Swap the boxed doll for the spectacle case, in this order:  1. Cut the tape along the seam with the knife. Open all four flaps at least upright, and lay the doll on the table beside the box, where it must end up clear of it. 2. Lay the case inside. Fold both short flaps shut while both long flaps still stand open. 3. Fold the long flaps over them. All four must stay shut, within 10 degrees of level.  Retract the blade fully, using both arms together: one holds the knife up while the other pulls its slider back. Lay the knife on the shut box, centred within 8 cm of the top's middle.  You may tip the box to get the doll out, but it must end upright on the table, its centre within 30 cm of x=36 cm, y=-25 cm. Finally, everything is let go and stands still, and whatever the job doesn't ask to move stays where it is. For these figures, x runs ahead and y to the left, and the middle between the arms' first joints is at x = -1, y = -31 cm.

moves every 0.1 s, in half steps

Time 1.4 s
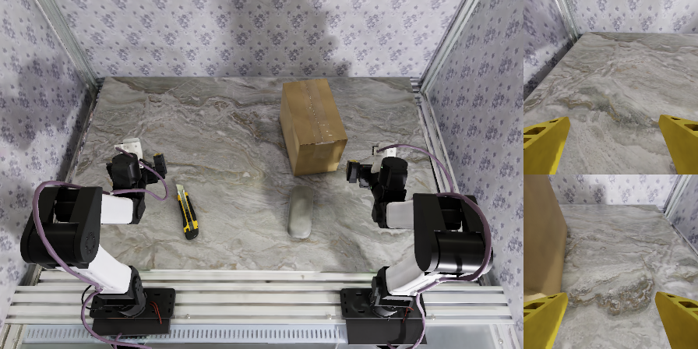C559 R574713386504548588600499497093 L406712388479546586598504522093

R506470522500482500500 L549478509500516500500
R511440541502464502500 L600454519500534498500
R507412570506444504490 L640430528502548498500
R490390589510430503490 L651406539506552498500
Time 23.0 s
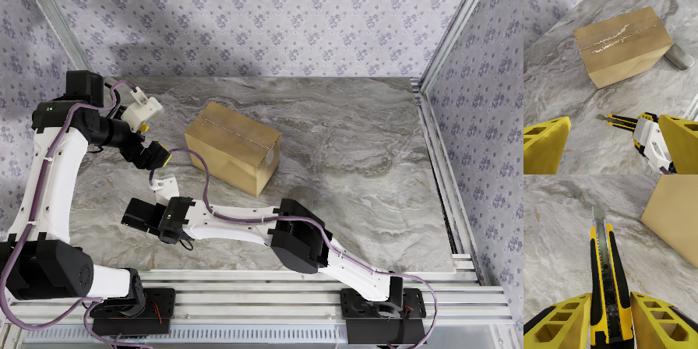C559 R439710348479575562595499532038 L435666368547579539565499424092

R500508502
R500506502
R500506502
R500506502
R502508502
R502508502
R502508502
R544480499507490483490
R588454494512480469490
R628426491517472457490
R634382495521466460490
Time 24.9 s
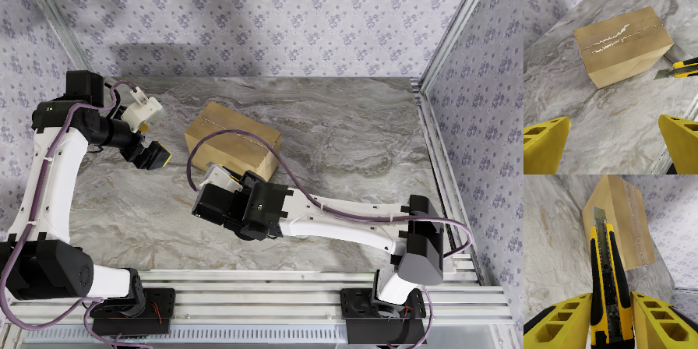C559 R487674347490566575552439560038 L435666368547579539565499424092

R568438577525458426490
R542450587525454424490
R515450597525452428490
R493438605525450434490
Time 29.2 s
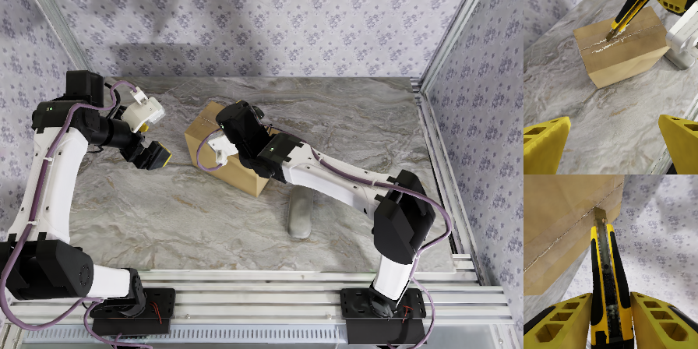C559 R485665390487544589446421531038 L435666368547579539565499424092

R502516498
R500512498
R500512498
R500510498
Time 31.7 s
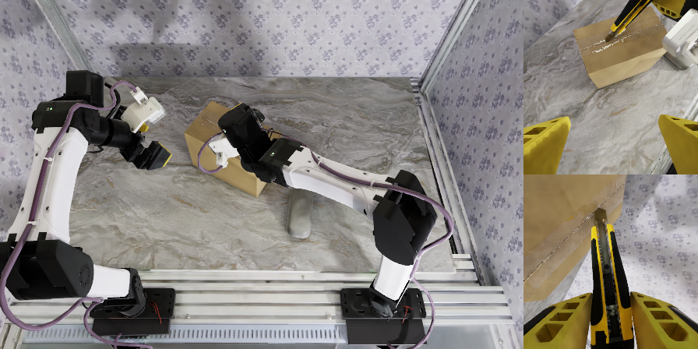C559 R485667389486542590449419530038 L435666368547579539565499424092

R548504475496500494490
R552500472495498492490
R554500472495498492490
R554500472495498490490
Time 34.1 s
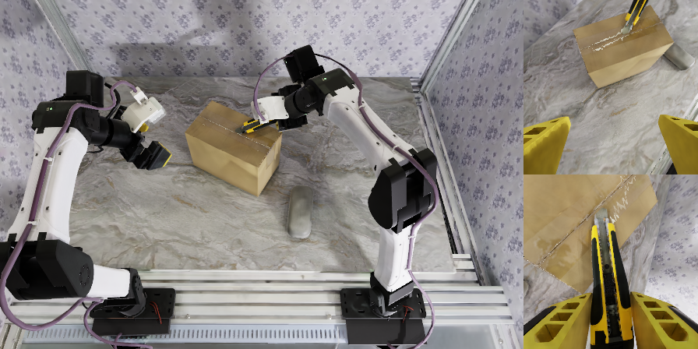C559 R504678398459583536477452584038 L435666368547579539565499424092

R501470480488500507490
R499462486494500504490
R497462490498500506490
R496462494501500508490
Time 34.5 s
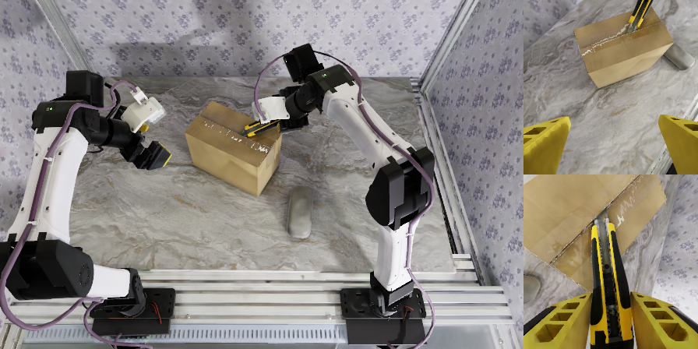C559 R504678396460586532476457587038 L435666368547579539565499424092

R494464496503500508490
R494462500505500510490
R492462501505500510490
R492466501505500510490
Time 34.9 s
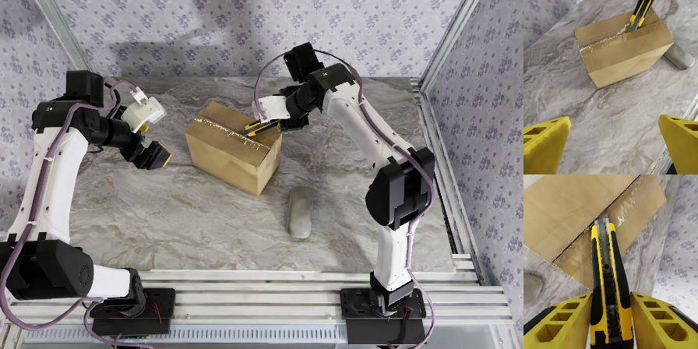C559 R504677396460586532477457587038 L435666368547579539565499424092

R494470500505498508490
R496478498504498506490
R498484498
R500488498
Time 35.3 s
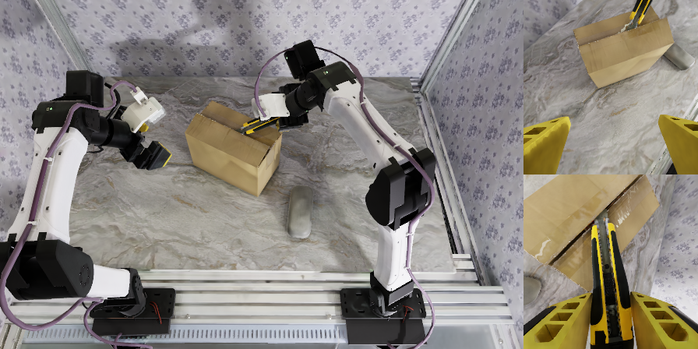C559 R504675396458585532477456587038 L435666368547579539565499424092

R500488500
R500488500
R500488500
R500488500
R500488500
R500488500
R500490500
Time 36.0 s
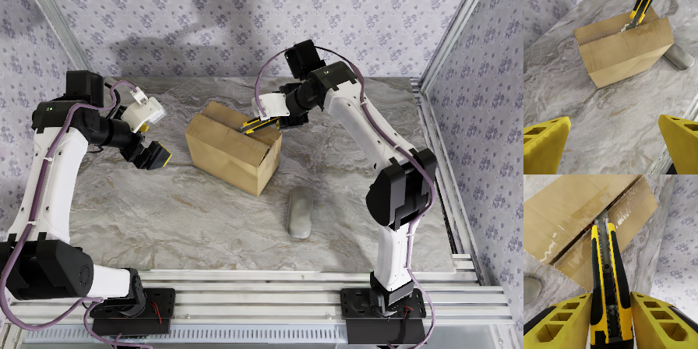C559 R504675396457585532477456587038 L435666368547579539565499424092

R500492500
hold
hold
R500504502
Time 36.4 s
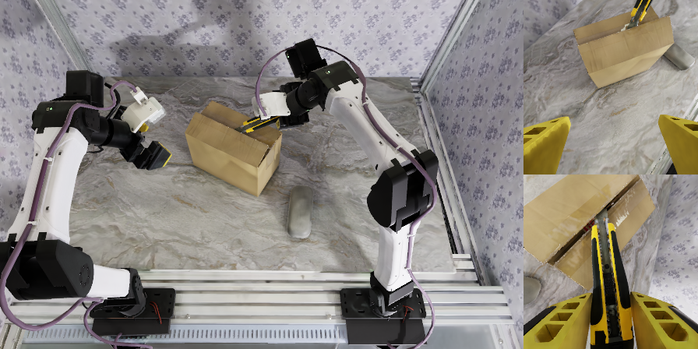C559 R504673396457584533478455586038 L435666368547579539565499424092

R500504502
R500504502
R500504502
R500504502
R500504500
R500504500
R500504500 L518518501510494493500
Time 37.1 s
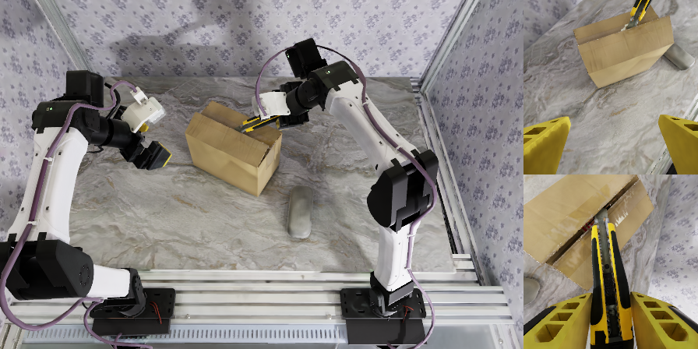C559 R504673396457584533478454586038 L435666368547579540565499424092

R500504500 L536538503517486485500
R500504500 L550548504527482480500
R500504500 L558534520536478475500
R500504500 L553520536544474475494
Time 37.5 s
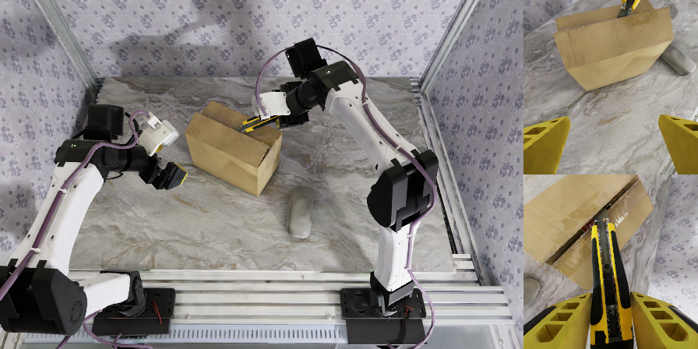C559 R504673396457584533478454586038 L443679363551573546569497428091

R500504500 L551516544546470473494
R500504500 L547512547548468473494
R502504500 L548504549548468473500
R500504500 L544496551550466470500
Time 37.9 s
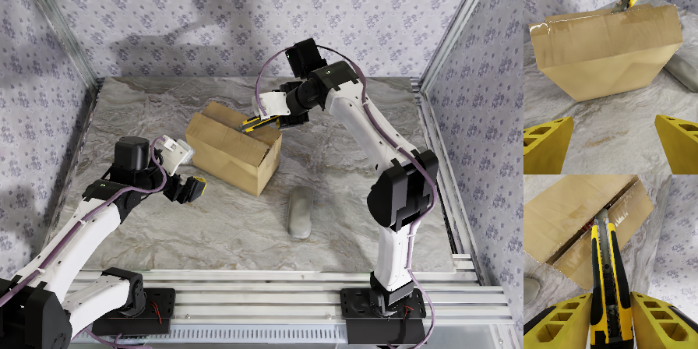C559 R504673396457584533478454586038 L453691363552561559576499434085

R500504500 L542490551550466470500
R496504496498498498490 L540486551550466468500
R491502493496498496490 L540480551550466468500
R487488489496496496490 L539478567546470471495
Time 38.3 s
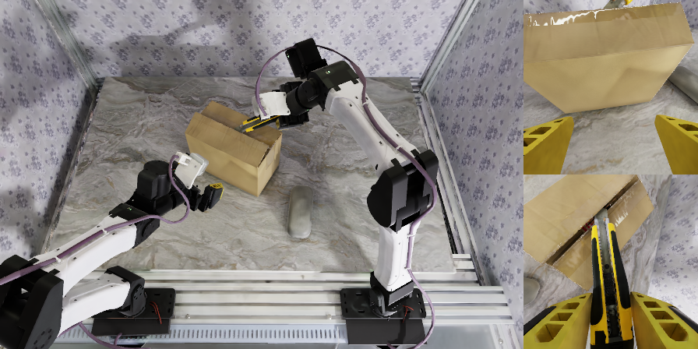C559 R504673396457584533478454586038 L461699365551548571581500441084

R489474487494496496490 L538476578540472475495
R484470479494498496490 L532462590536478477500
R480484469492498495490 L530454590533482482500
R473506454485498491490 L521440571529488484500
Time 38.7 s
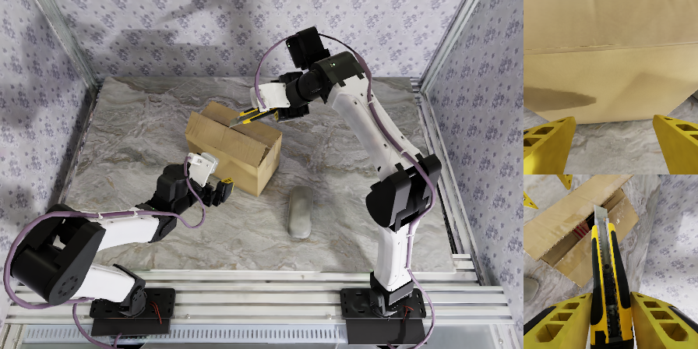C559 R501664394454582535477451584038 L466705373548543577585500447081

R472512448485500491490 L516430555527490484500
R474516446487504493490 L509432535525492486500
R476520446492506495490 L506448528519494489500
R482528443494506494490 L504456524515494491500
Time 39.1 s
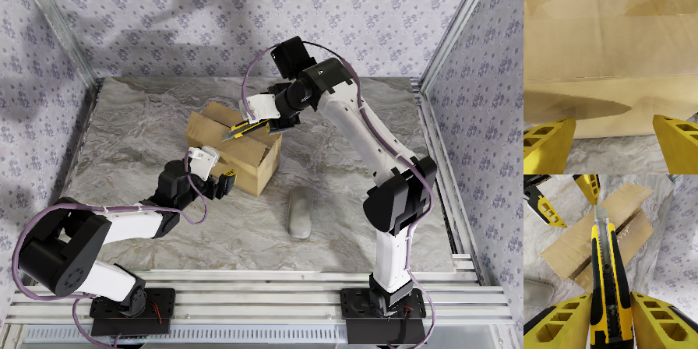C559 R497668386456585529473457586038 L467701377548537580586501448081

R480522449498508496490 L504458524515494491500
R479520461504508500490 L503466520512494493500
R480526471506508502490 L503476514508496495500
R487520485504508502490 L500490506
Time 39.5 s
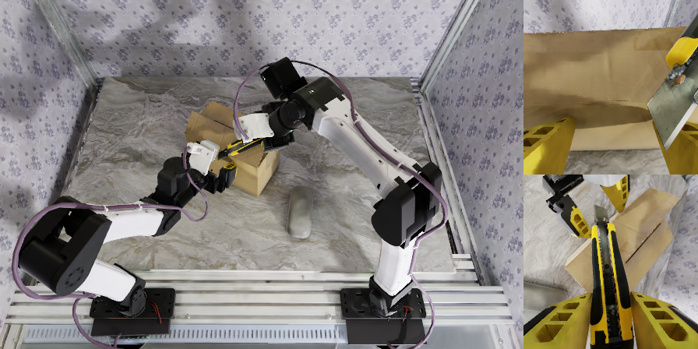C559 R494673378458587527472459587038 L467696379547531583587501450081

R492504499506508502490
R516474521506508504490 L484494469
R540458529506506502490 L468484438
R561444536504506502490 L452478411
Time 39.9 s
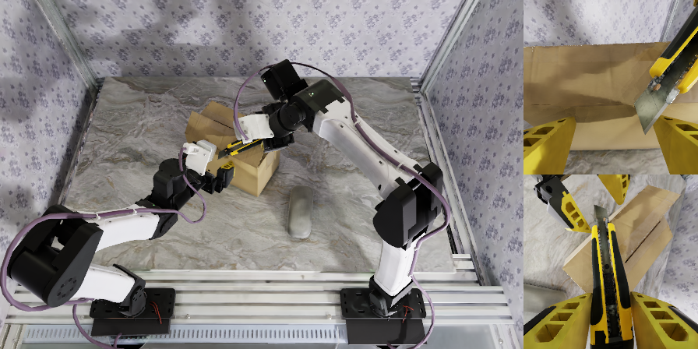C559 R495672380458586530475457587038 L465691376547527584587501451081

R575432539 L443486398494502504500
R574438531 L442504416481506513500
R570452521494494496490 L443522434469510522500
R513486461480496501490 L445530458458516531500
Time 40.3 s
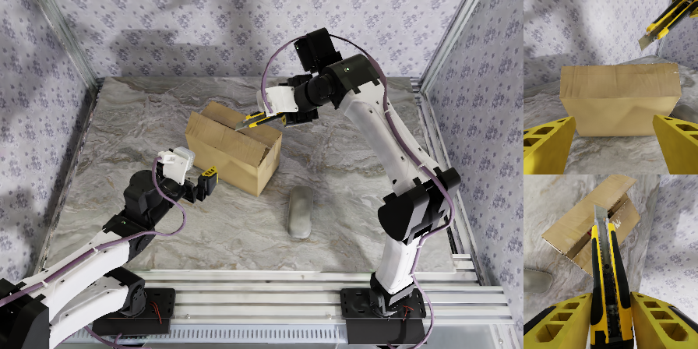C559 R507657388456581538480450584038 L456681366546524585588501452081

R459522407468500506490 L454520473452524533500
R420546359459504509490 L460506479450532536506
R402528334459508517490 L466504476448538534506
R407498342467516522490 L468512470444540534506
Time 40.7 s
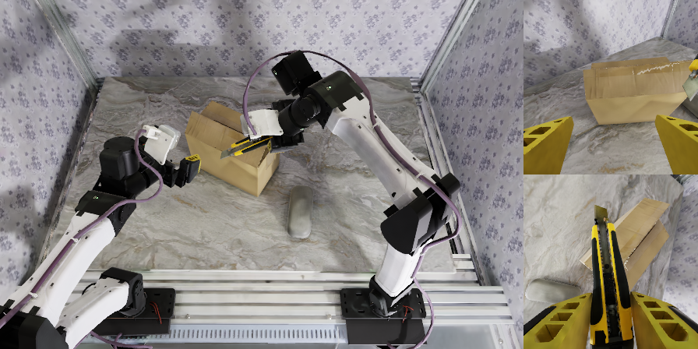C559 R496664368454586523478464591038 L447673371545543578585506447086

R414488358470522526490 L469514464442542532500
R415506372470526526490 L469508460444542530500
R413528380470526524490 L469502456444542528500
R429566409471526520490 L469498454444542526505
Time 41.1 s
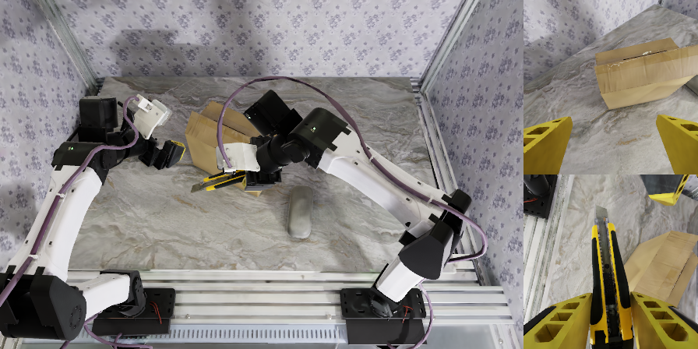C559 R483667345447584513486476596038 L439667375545564563577509436089

R443586438475526520490 L468496450444542524505
R462602475481526519490 L484510441453534515500
R465602492487522521490 L499524430462526507500
R464596501492518525490 L513532425470518498500
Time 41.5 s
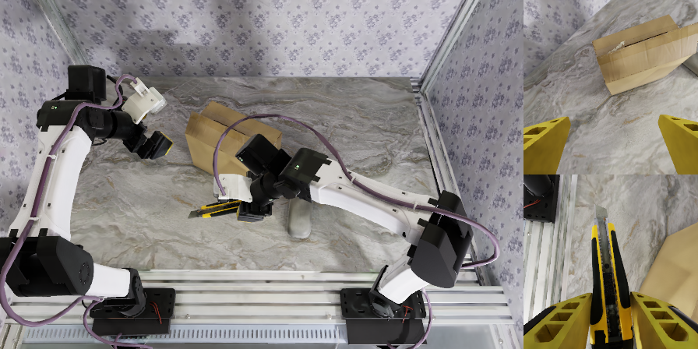C559 R482688338447584509496488599038 L434665375543576548568507427092

R460592497492512527490 L512522439476512496500
R460590495492510527490 L513514451481510493500
R457592493492508527490 L511512457483510493500
R457602493492508525490 L509508463487508493500
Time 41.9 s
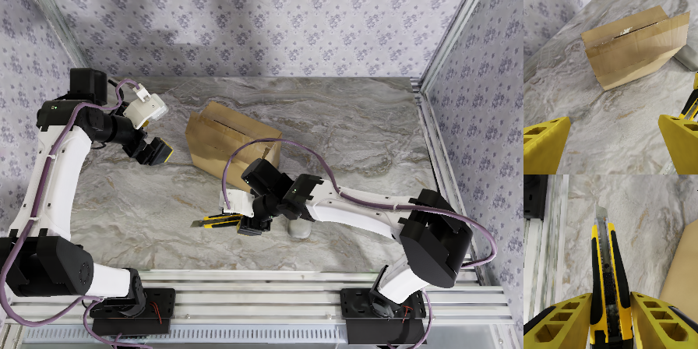C559 R481705337441581508503492600038 L435666371545579542566503425092

R457618491490508523490 L508506471490504495500
R461616493489506519490 L505504480492502497500
R465602492489506519490 L503502486
R466566498495504516490 L501500492
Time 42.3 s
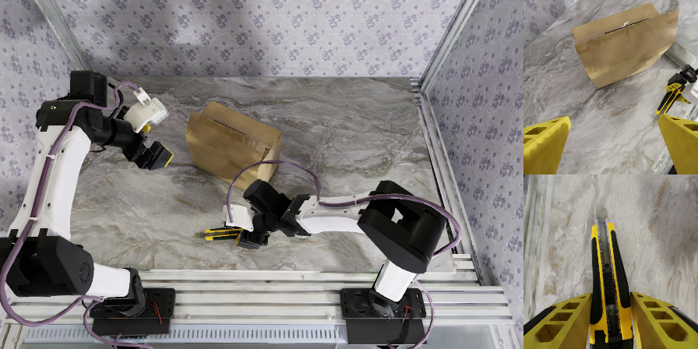C559 R479724335439579506507497600038 L436667368547579538564499423092

R468544500497502516490 L500498496
R474522498499500512490
R481516493499498508490
R489518491
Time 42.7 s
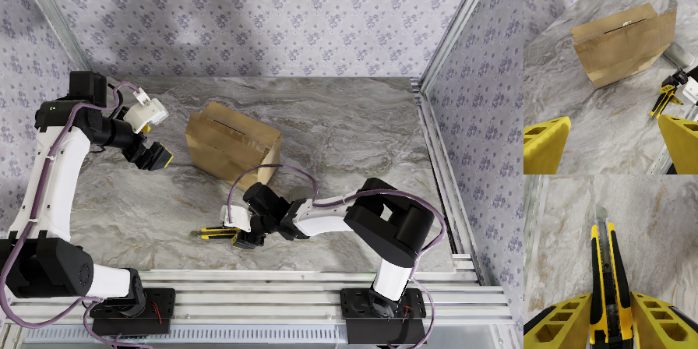C559 R476725337434575508507496600038 L436667368547579538564499423092

R493520488
R497524486494500498521
R499526486492500497521
R501524486494500496516
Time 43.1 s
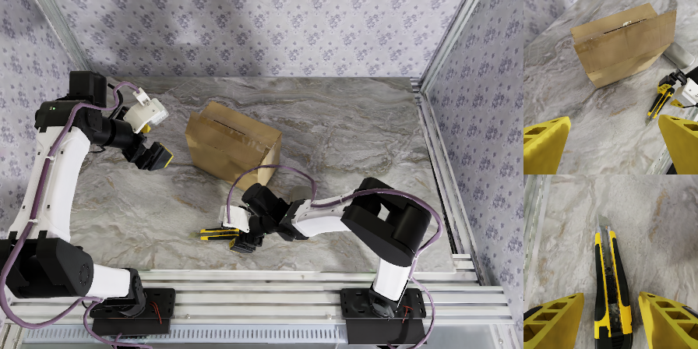C559 R475726336433574507507497600057 L436667368547579538564499423092

R505520490494500496500
R506512494
R504506498
R506474500500500498505
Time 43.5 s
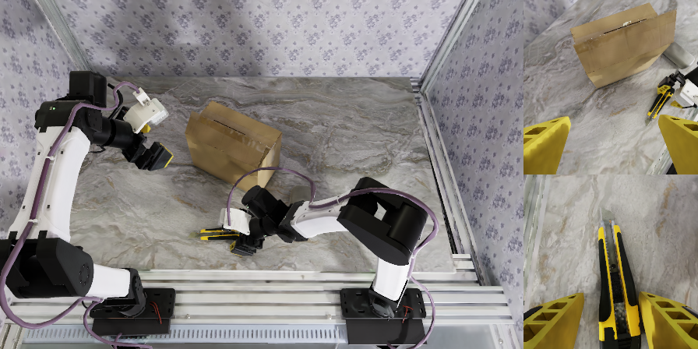C559 R475728335433574506507499600059 L436667368547579538564499423092

R508448499500500498505
R512422499500500498506
R508392503
R505378508504500504507
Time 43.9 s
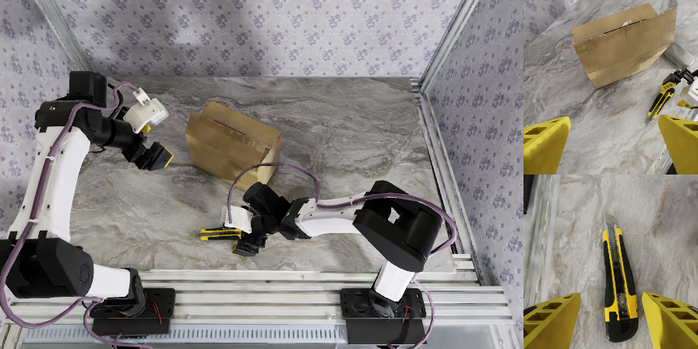C559 R477721334434575505507499600066 L436667368547579538564499423092

R507380508502500504505
R512418503
R514450501
R512472501
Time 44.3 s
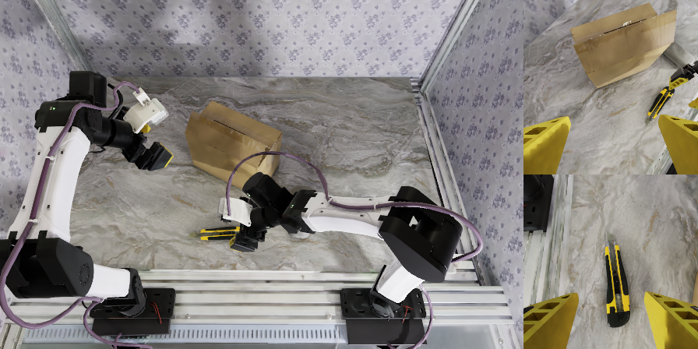C559 R477712333434575504506500600070 L436667368547579538564499423092

R508474505
R505468508
R503466510
R501466510506500504500
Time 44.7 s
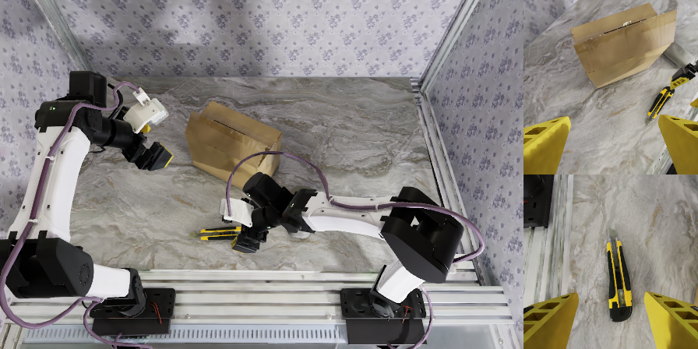C559 R478711333435576504507501600070 L436667368547579538564499423092

R499472510506500504500
R499486508
R502498504
R502504502
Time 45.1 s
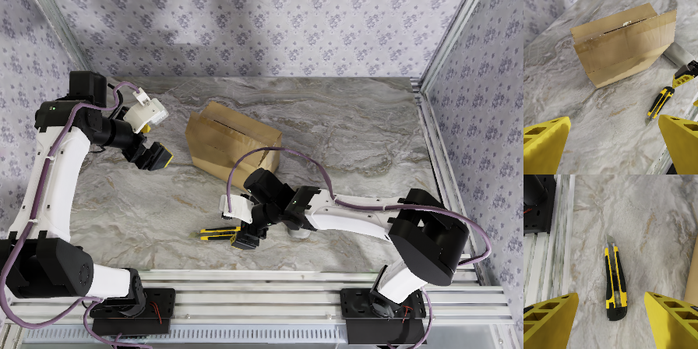C559 R477708334434575505506499600070 L436667368547579538564499423092

R500504502
hold
hold
R540472525500498504488
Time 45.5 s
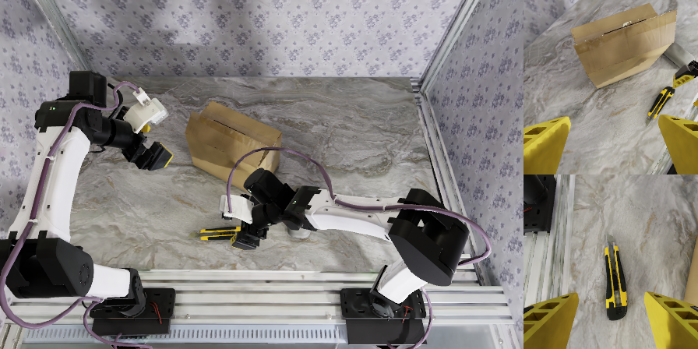C559 R478708334434575505506499600067 L436667368547579538564499423092

R580442550498496506488
R613414564499492510480
R620402556497484512487
R609410542495474512480 L518518501509492491500
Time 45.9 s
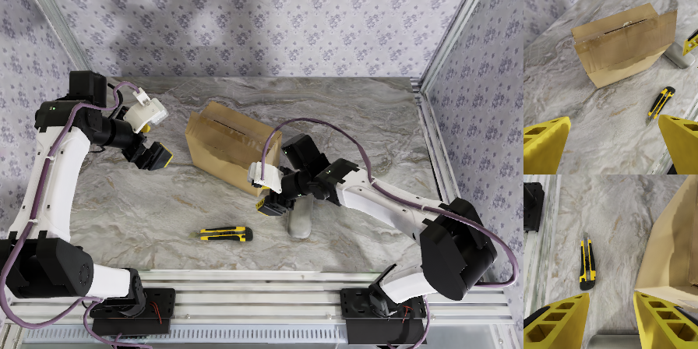C559 R495693351430570511511496599043 L436667368547579539565499424092

R603424537489470511486 L538536501519486485500
R574442551487466513480 L554546502527482478500
R543458565483462515488 L565530515536480475500
R509486578477460518484 L562518532542476473494
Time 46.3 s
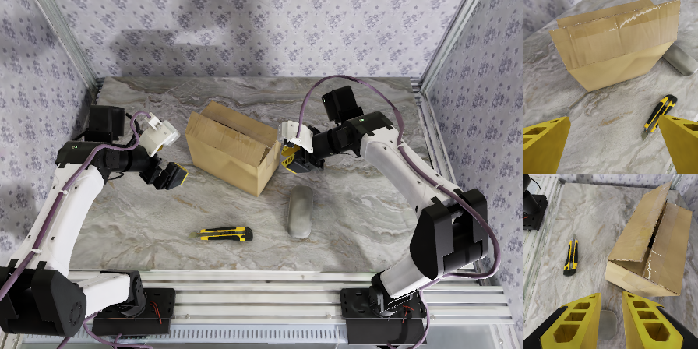C559 R508679368425565507502493600019 L443679364550573547570499428091

R492496581475462520490 L559516538544472471494
R473500572477466522491 L557512540544470471494
R461502567480470523500 L555506540546470469500
R443518542477474522500 L553498542546470469500
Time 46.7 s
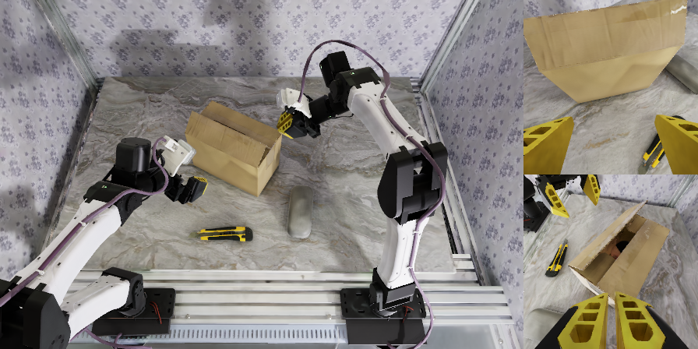C559 R504676388419559496489492599005 L453691363552560561576500435085

R432532527475478520500 L551492542548468469500
R423546511473482516500 L549484545548468469500
R416548506475482516500 L547482545546468469500
R415546488475486512500 L544480561540472471495
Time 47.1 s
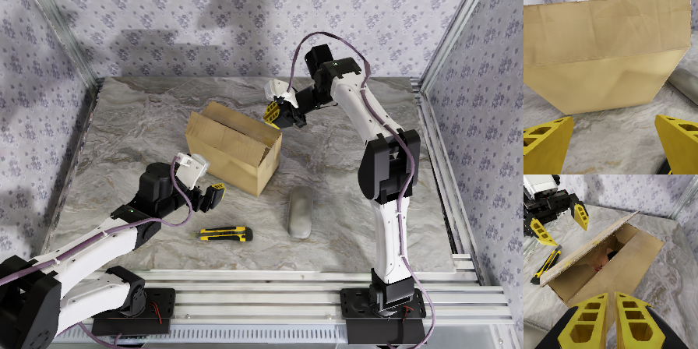C559 R495679395416553489482492598005 L462698365551547572582501442084

R422546477477490510500 L543478573536474473495
R434542471476494506500 L538468584531480478500
R438544472478496506500 L538464584527486482500
R454544475478498504500 L529450564525490484500
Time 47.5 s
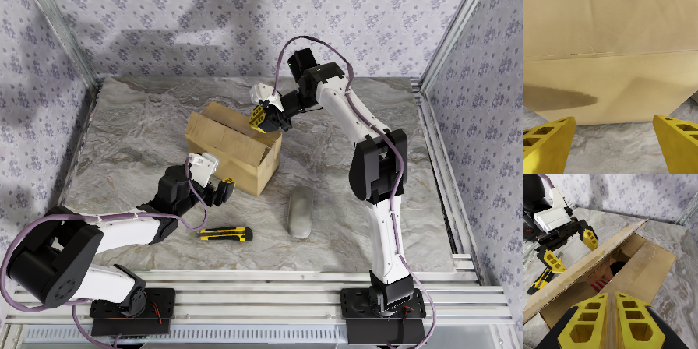C559 R487681392416551485479494598005 L466704373546542578586501449081

R469540480480500503500 L523438548525494484500
R479530483482500503500 L516440531521496486500
R485524485484498503500 L514452523517496491500
R487520483484498503500 L512460521514496493500
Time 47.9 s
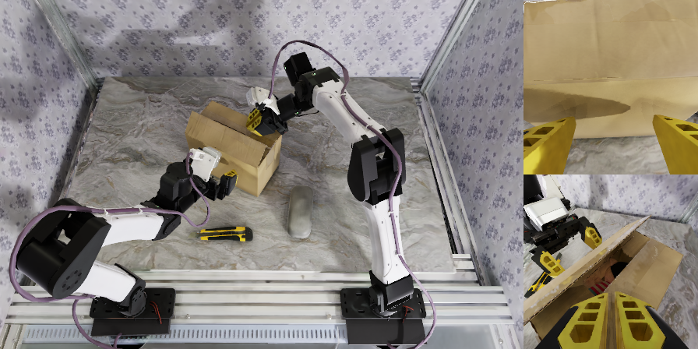C559 R485683392415551484480496598005 L468701376546536581587501450081

R487520481484498503500 L511462519512498493500
R487520483486498501500 L511470515510498493500
R489516487490498501500 L509484509506500496500
R493508492494498500500 L504498504
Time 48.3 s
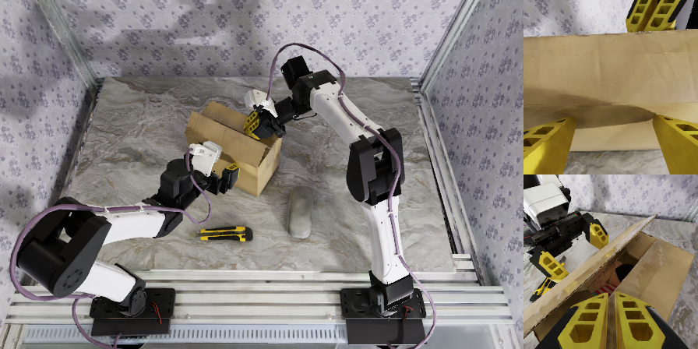C559 R484684390415549481479500598005 L469696378547530583587501451081

R498508498
R502510502
R502510502
R502510502
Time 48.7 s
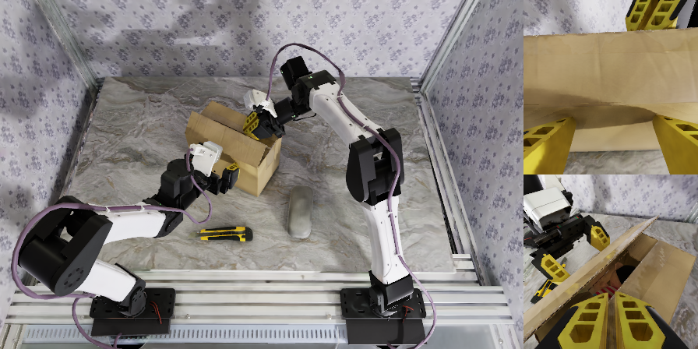C559 R483684390415548481479501598005 L469696378547530583587501451081

R502510502
R502506502
hold
R502496502
